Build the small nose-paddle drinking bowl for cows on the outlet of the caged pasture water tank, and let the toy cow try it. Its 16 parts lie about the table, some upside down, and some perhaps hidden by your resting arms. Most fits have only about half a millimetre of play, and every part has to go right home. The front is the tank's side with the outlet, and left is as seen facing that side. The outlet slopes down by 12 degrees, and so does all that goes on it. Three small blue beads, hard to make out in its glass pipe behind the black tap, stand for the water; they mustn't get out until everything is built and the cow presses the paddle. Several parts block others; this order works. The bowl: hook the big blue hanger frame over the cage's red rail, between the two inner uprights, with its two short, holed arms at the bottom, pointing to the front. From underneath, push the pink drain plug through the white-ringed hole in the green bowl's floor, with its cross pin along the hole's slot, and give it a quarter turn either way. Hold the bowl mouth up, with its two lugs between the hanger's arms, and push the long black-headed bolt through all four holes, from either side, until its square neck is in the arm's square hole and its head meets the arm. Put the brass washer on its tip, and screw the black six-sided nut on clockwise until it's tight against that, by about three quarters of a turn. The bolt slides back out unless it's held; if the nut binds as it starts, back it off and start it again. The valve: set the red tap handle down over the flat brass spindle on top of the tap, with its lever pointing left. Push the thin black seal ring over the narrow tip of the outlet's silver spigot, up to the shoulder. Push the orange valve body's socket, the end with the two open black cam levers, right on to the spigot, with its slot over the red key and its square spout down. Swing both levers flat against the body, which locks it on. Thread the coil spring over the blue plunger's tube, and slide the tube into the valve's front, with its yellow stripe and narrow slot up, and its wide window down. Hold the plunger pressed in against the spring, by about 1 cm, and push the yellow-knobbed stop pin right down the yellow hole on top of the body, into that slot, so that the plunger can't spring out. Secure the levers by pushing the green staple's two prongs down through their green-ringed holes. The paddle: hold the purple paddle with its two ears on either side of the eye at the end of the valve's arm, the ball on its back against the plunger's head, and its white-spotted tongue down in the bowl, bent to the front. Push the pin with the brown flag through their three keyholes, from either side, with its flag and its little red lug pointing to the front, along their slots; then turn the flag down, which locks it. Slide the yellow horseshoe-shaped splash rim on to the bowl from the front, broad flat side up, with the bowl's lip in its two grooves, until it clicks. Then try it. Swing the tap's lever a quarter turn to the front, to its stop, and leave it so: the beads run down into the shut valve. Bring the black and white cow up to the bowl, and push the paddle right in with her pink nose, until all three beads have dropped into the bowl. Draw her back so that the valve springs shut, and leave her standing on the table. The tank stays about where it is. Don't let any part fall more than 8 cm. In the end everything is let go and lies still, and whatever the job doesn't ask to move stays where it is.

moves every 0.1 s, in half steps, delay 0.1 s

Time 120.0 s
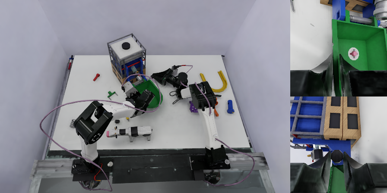C559 R522730433420498560501600505022 L495729390477552582580462546010

R484506491497496503490 L508500498
R484504493501496506490 L508500498
R484502493503496505490 L504500499
R484502493501496506490 L504500499
R484502493501496506490 L504500499
R484502493501496506490 L504500499
R484502493501496506490 L504500499
R484502493501496506490 L504500499
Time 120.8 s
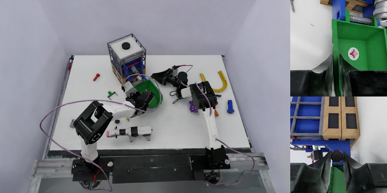C559 R522730433421500561502600503022 L495729390477552582580462546010

R484502493501496506490 L504500499
R487502495 L504500499
R487502495 L504500499
R487502495 L504500499
